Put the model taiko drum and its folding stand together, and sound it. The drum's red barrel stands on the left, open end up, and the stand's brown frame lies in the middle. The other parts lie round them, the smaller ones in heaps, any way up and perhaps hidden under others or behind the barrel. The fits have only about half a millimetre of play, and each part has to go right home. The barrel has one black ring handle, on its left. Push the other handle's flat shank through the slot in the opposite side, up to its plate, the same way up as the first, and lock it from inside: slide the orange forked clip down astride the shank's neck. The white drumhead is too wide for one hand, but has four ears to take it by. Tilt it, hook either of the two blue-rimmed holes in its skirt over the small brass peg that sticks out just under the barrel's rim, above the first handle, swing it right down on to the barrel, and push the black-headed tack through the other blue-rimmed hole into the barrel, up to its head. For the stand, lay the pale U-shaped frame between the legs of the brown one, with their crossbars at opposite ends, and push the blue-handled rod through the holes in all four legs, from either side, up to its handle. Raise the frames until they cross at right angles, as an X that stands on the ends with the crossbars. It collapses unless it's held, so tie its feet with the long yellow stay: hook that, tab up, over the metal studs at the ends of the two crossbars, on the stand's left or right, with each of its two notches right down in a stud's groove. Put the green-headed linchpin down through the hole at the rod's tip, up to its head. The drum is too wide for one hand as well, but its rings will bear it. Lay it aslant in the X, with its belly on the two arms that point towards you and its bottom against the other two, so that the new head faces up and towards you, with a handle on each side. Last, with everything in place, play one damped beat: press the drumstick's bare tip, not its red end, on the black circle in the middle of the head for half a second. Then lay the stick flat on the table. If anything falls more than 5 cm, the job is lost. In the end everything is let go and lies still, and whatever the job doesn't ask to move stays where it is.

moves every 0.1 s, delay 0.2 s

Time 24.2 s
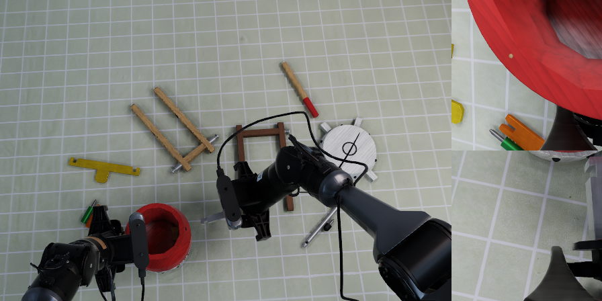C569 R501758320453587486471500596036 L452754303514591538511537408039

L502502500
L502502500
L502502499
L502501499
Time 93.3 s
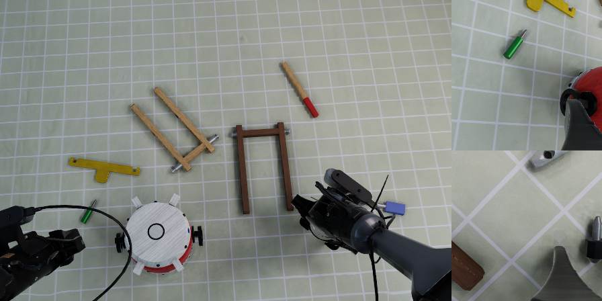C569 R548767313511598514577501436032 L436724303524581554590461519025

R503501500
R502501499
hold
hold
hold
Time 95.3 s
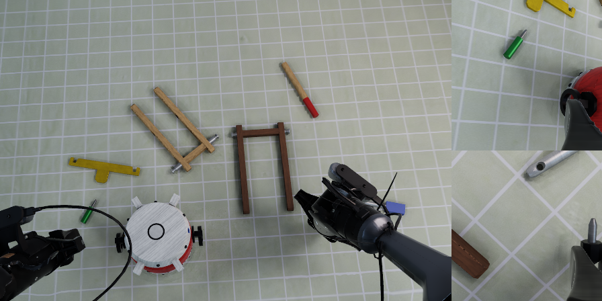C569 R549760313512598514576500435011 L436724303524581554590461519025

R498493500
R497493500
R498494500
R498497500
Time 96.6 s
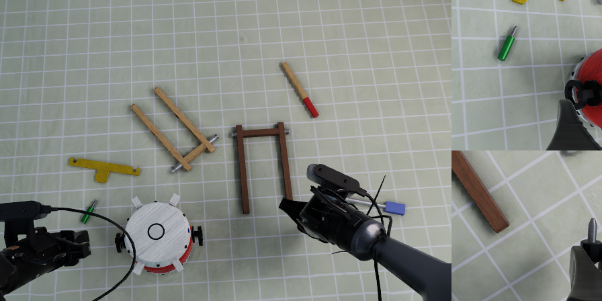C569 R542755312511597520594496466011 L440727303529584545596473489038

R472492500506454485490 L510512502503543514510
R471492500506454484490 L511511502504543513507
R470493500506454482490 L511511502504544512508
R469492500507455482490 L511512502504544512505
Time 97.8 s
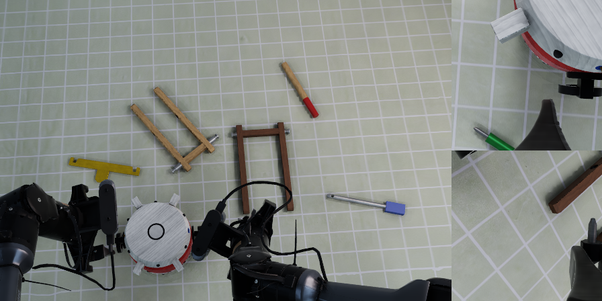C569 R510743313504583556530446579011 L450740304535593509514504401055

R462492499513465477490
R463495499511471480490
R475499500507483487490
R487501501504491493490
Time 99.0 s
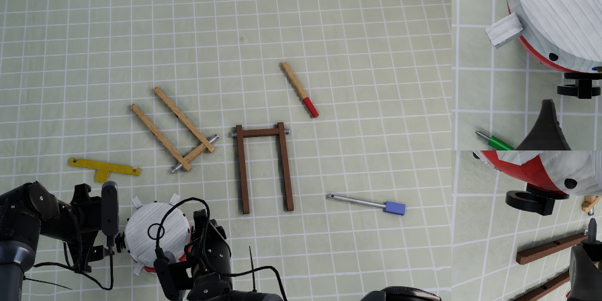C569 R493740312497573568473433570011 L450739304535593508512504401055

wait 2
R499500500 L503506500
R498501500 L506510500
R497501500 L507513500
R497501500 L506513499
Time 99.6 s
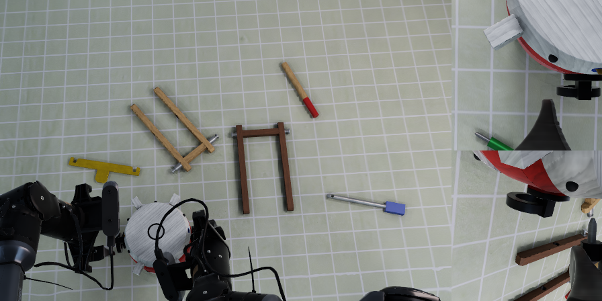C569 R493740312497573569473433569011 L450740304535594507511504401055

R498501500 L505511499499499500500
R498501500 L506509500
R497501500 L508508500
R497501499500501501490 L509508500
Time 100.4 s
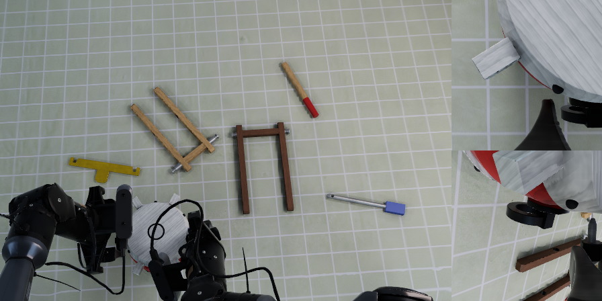C569 R491740312496573569473433569011 L454745304534594507509504400055

L502503499499497499500
L502502499499497499500
L502502499
L501502499
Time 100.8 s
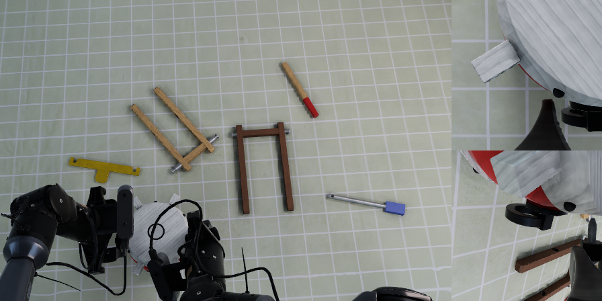C569 R491740312496573569473433569011 L454745304534594507509504400055

hold
hold
hold
hold
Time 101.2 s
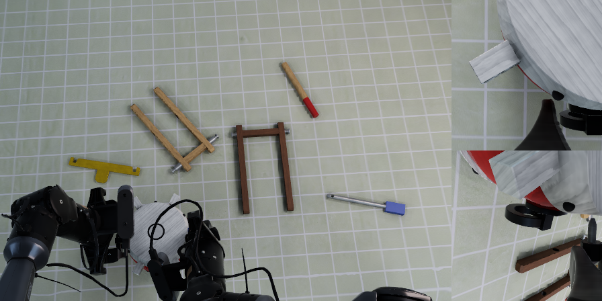C569 R491740312496573569474433569011 L454745304534594507511503401055

R499501500 L501500500
R497501500 L503499500
R496502500 L503499500
R495502500 L502499500
R495502499
R495501499
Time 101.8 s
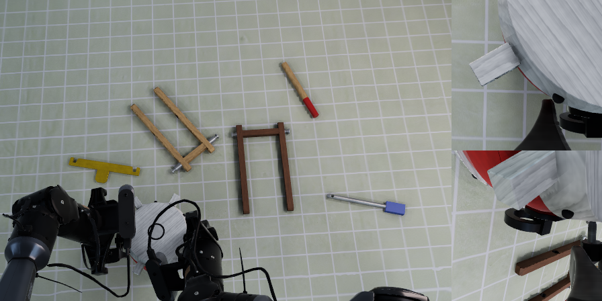C569 R490741312496572569474433569011 L455746304534594507512503401055

R497501499
hold
hold
hold
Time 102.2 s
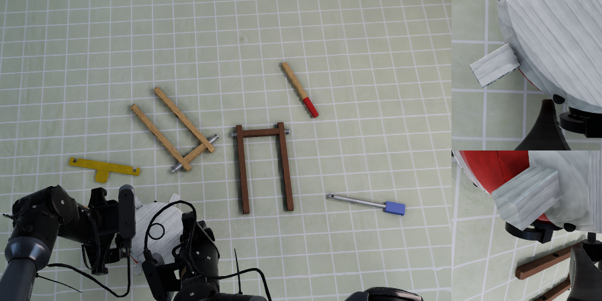C569 R488741312497572569474433569011 L455746304534594507512503401055

R497500500
R495501500499499499490
R493501500
R493501500
R496501500
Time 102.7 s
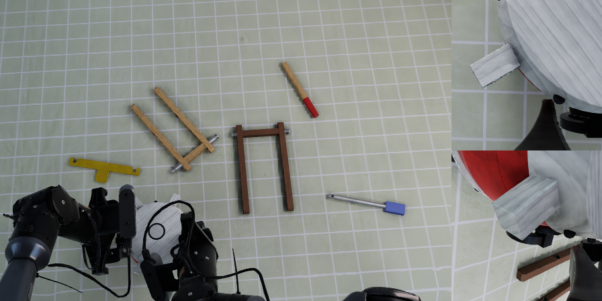C569 R487742312497573568474433570011 L455746304534594507512503401055

R497500500
R497500500
R497500500
R497500500
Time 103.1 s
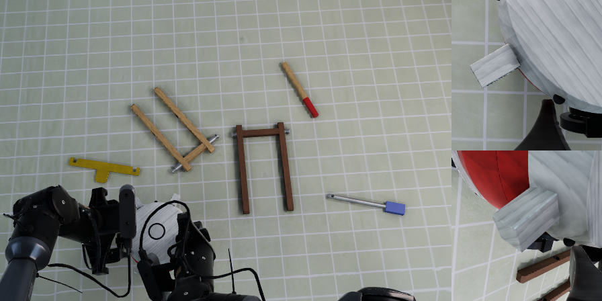C569 R487742312498573568474433570011 L455746304534594507512503401055

R497500500
R497500500
R497501500
R498501500
hold
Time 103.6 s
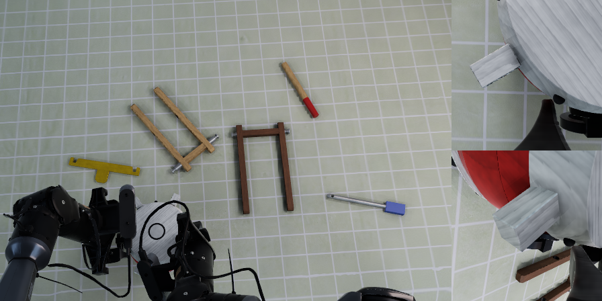C569 R487742312498573569473434570011 L455746304534594507512503401055

R499500500500499501514
R499500500500499501509
R499500500500499501506
hold
hold
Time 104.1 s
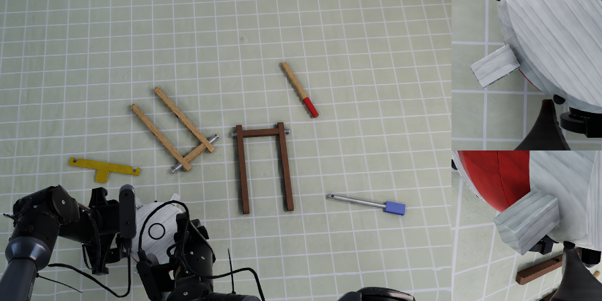C569 R486742312497573568473434570020 L455745304534594507512503401055

hold
R501492497
R502484493500501500500
R503477489
R503472486
R504477489
R507486495500503498500
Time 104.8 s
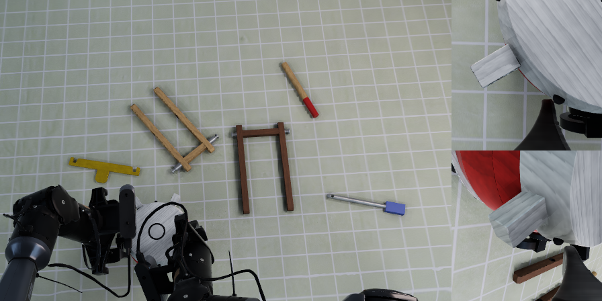C569 R485737309495573569473433569020 L455745304534594507512503401055

R507493498500503497500
R507495499500503498500
R506496498499502498500
R506497498499502498500
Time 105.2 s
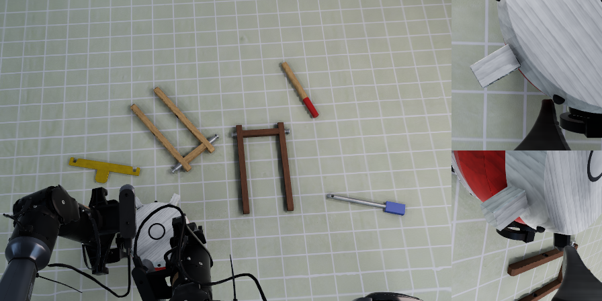C569 R485734308495572569473433569020 L455745304534594507512503401055

R505497499
R503497499
R502498500
hold
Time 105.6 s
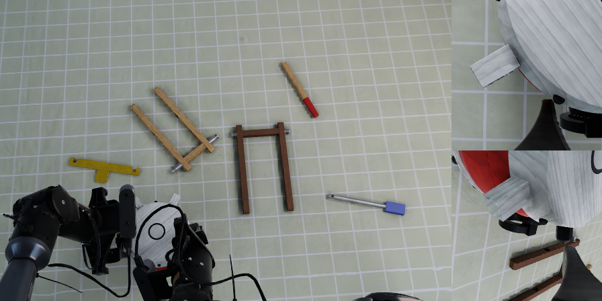C569 R486734308498573568473434570020 L455745304534594507512503401055

hold
hold
hold
hold
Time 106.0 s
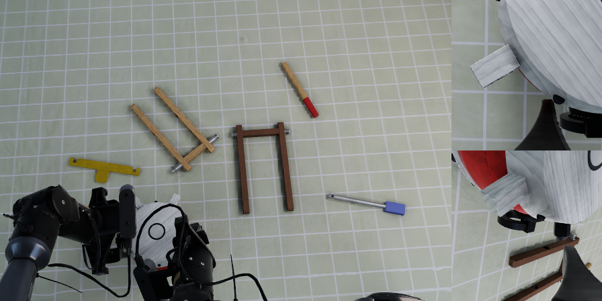C569 R487734308498573568473434570020 L455745304534594507512503401055

R520500499493503500500 L497487500
R540499498485505501500 L494473500
R556499498479507501500 L496456505509494500500
R560500499477507501500 L498446511519488500500
R559501498477507501500 L512460530517486498500
R558502496476506502500 L525478548511487496500
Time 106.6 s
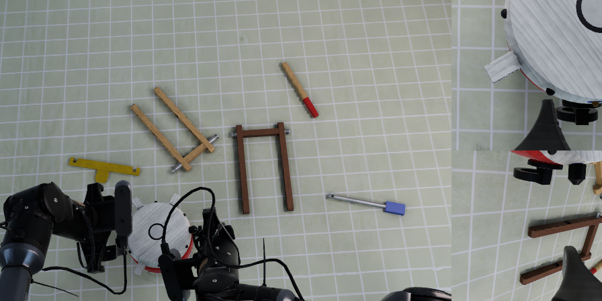C569 R500732308502583556479445581020 L455736304535593512513508401055

R538503497484504502500 L534494562506487494491
R519504497491501501500 L538501567504486493491
R505505498497500500500 L540503568504485492486
R502505499 L541503568504484491490
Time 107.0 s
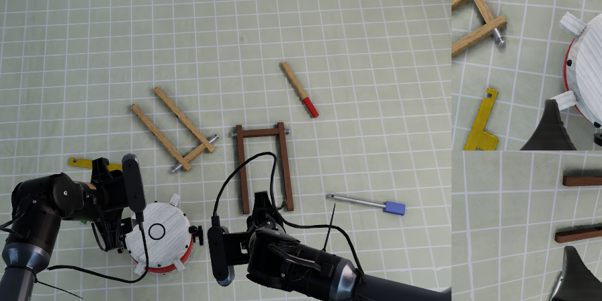C569 R517731308504593537486464592020 L463728317536589526525518405049

R501504500 L541506568504482490486
R501504500 L540509568503480489490
R500503501 L529529552497476491495
R500502501 L519549537492474492500
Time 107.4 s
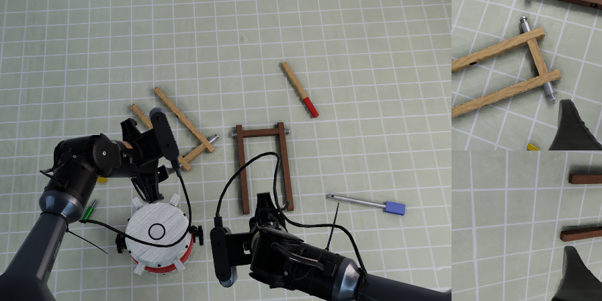C569 R518732307504594535486466593020 L476730337539585534541517410031

L511561523491478495500
L509565517492483497500
L505544510496489498500
L501523507499494499500
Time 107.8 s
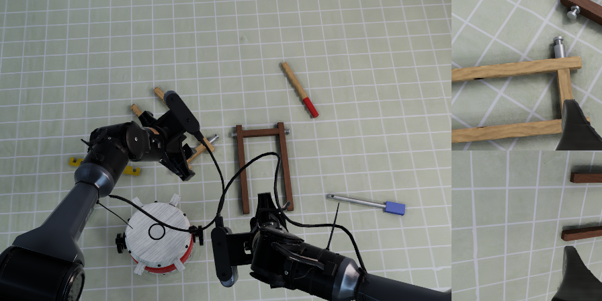C569 R518732307504594535486466593020 L484745349538586536562506422028

L499507506501496499500
L498502505502497500500
L498502505
L498502505
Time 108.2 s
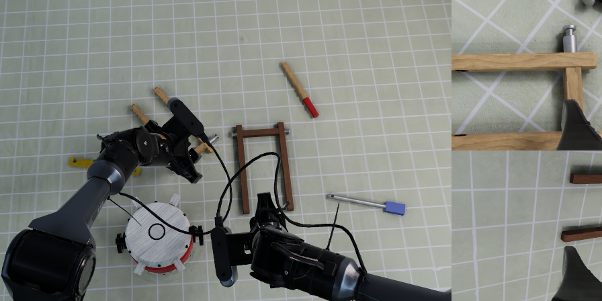C569 R518732307504594535486466593020 L485753350537586534566502425028

L498502503
L498503501
L499503500
hold
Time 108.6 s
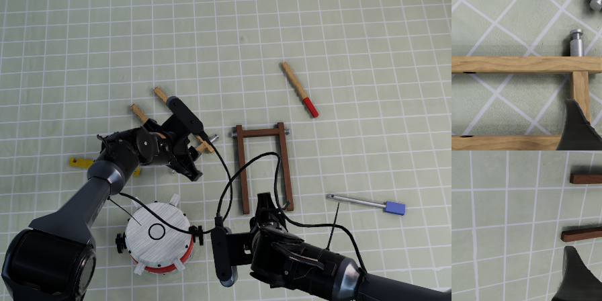C569 R518732307504594535486466593020 L485753351536586537568503427028

hold
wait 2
L501506501
L502511503
L503513503
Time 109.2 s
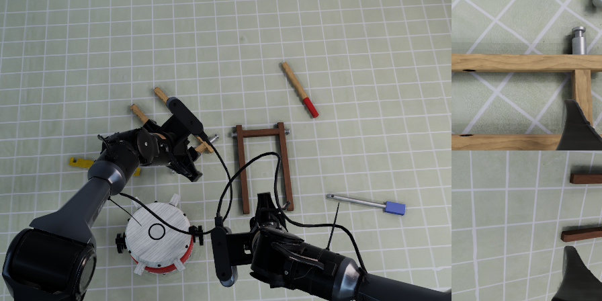C569 R518732307504594535486466593020 L484754351536586537568503427028

L504512503
L504509502
L504507502
L503507502
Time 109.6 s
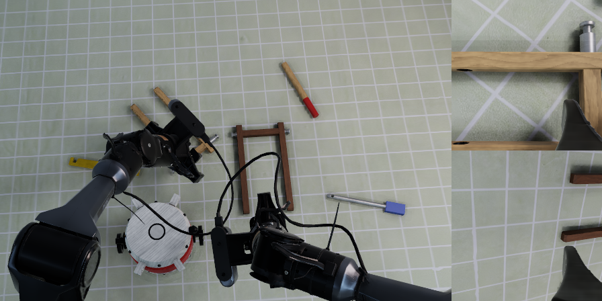C569 R518732307504594535486466593020 L485758352535586536568503427028

L503507503
L503506502
L503503501
L502500501
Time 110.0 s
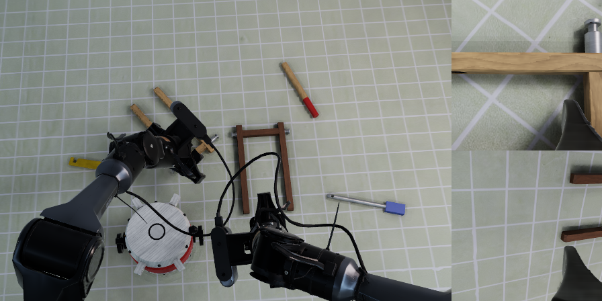C569 R518732307504594535486466593020 L485761352535586536568503427028

L502499501
L501499501
hold
L501499501
hold
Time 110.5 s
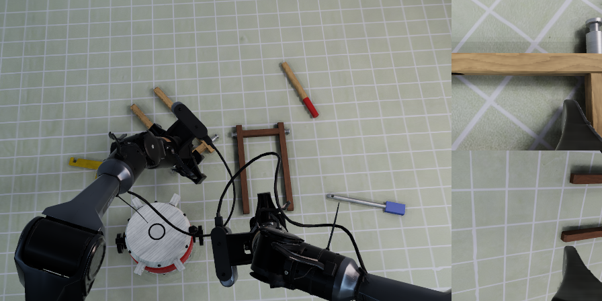C569 R518732307504594535486466593020 L486762352535586536568503427028

hold
hold
hold
L500499501500500500472
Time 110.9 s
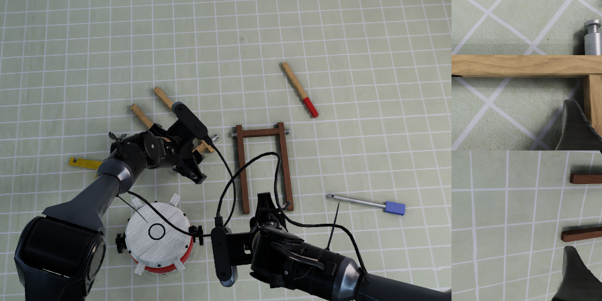C569 R518732307504594535486466593020 L486762352536586536568503427028

L500499501500500500472
L500499501500500500486
L500499501500500500489
L500499500500500500489
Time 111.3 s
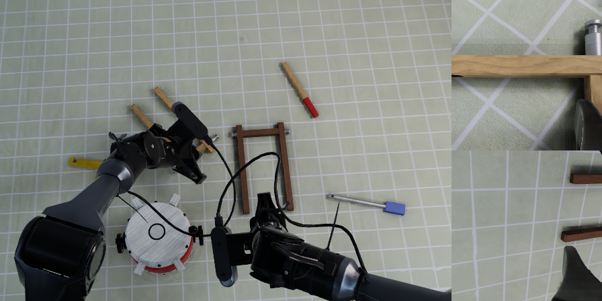C569 R518732307504594535486466593020 L486762352536586536568503427012

L500499501500500500489
L500482500
L500464499
L500467499
L500476500
L500489500
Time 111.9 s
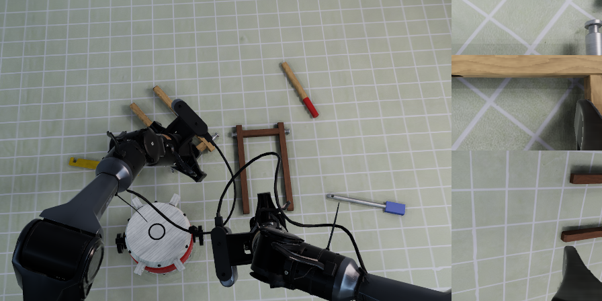C569 R518732307504594535486466593020 L486757352535587535568502427012

L500495499
L500495500
L500494500
L500495500
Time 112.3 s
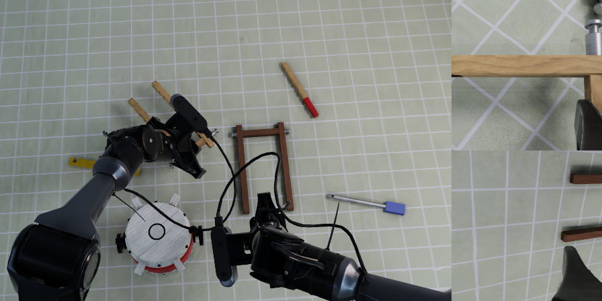C569 R518732307504594535486466593020 L486754352535586536568502427012

L500496500
L501498500
hold
hold
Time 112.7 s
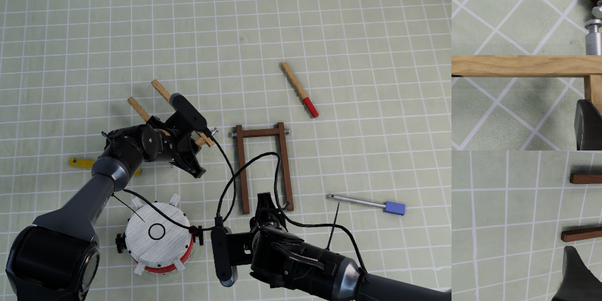C569 R518732307504594535486466593020 L486753352536586536568503427012

hold
R509499500498503502500 L512500489500506500490
R519499499496507505500 L522499479500512500490
R525497499495509507500 L530499471500516500490
R526495499495509509500 L533501466499517500490
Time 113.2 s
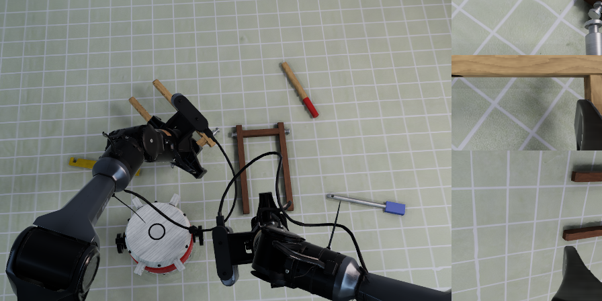C569 R519733307504594533488467594020 L488752351536586536566503425012

R526494499495509509500 L533502465499517500490
R526494499495509509500 L532502466499517500490
R526495498495510510500 L532502465498517500490
R526495498495510510500 L532502465498517500490
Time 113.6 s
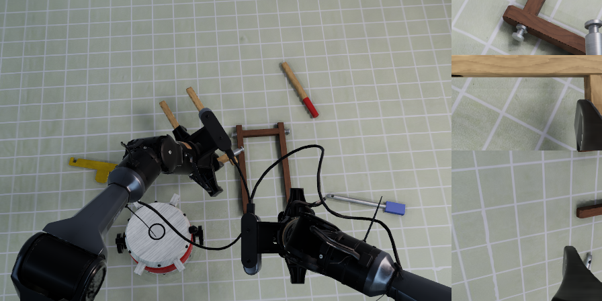C569 R529733307501596527501473596020 L498752342542586529551504414012

R525495498495509509500 L531502465498517500490
R524495498495509509500 L531501466499517500490
R522495499496508509500 L529501469499516500490
R520495499497507508500 L526501473499514499490
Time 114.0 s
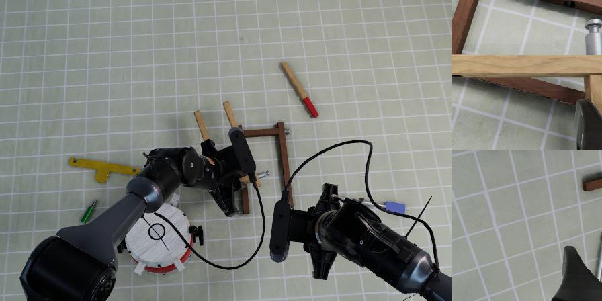C569 R539732307495598521515480597020 L509751331547586520534504406012

R516495499498505507500 L522500479499511499490
R509496499499503505500 L515501486499507499490
R509496499499503504500 L511506490499505500490
R510496499498504504500 L508509492498504500490
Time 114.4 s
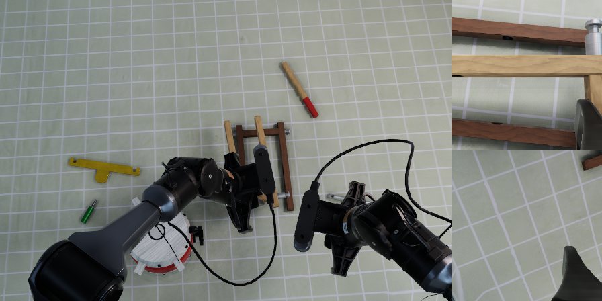C569 R546732307489598517525486596020 L516750323549586513519504402012

R511496499498504504500 L508511493498504500490
R510497497498503504500 L507510493498504500490
R510497496498503503500 L507509494499503500490
R510498496497502503500 L506508494499503500490
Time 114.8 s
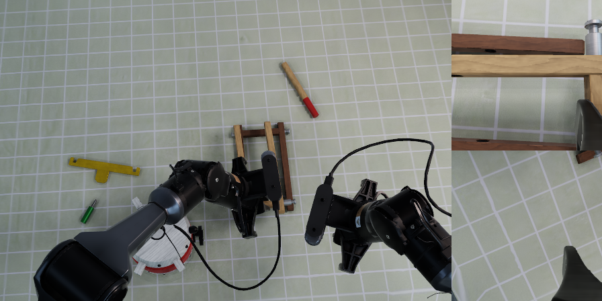C569 R549731308486598516530489595020 L519752321550586510515503401012

R509498496497502503500 L506508494
R508498495497502503500 L506509495499502500490
R505498495 L505508497
R503497495 L503507499
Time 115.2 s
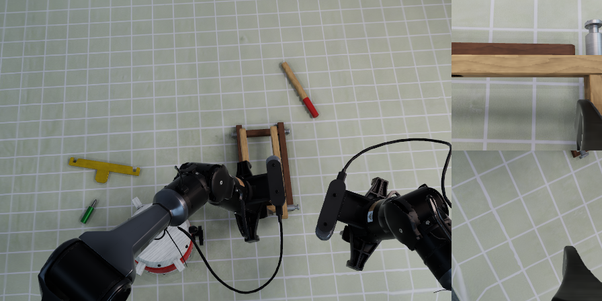C569 R552731308483597515534492594020 L520753319550586508512503401012

R501498495 L502505500
R501498496 L502504501
R500498496 L502504501
R500498496 L502504501
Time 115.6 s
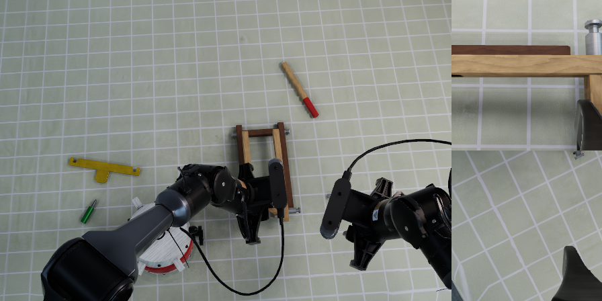C569 R553731308482597514536493593020 L521754318550587507511502401012

R500498497 L502503501
R500499498 L501502501
hold
hold
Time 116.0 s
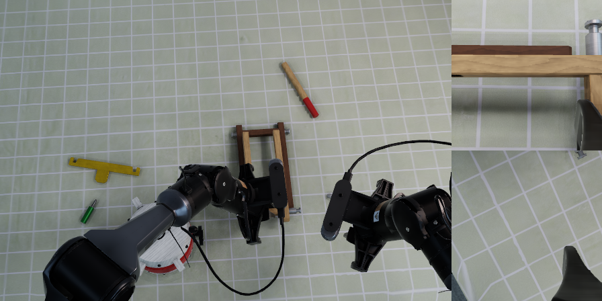C569 R553731307482597513535494593020 L521755319550586507511502401012

hold
L500502500
L500504500
L501507499
L500508499
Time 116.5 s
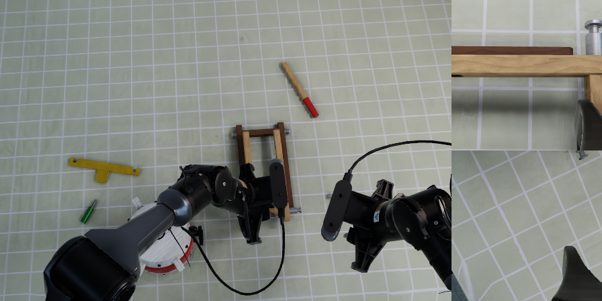C569 R553731307481597513535494593020 L521755319550586507511502401012

L500506498
L499505497
L498504497
L498503497
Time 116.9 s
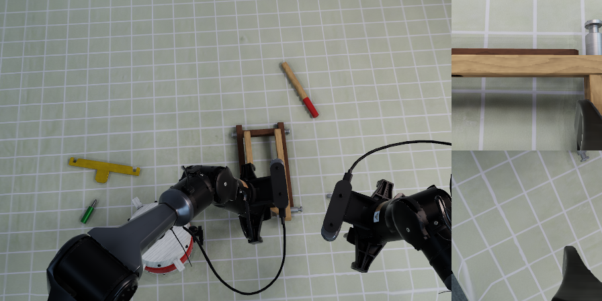C569 R553731307481597513535494593020 L522756319551586508511503401012

L498503497
L498503497
L498503497
L498503497
L498502498
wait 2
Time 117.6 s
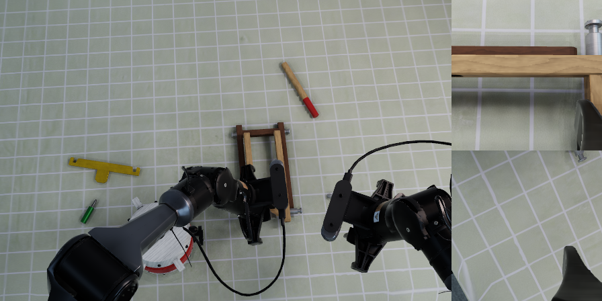C569 R553731307481597513535494593020 L522757319550586508511502401012

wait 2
L500501500
L500502500
L499503500
L499504501
L499504502
L499504502
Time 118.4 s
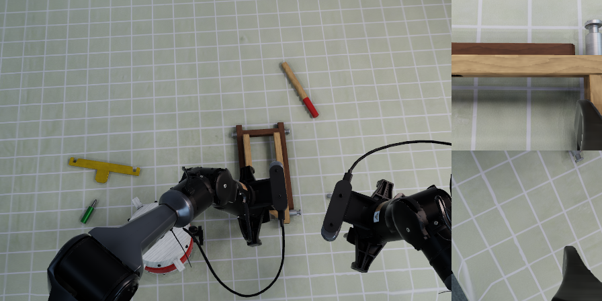C569 R553731307481597513535494593020 L521758318550586507511502401012

L500505502
L500507502
L500508503
L500509502
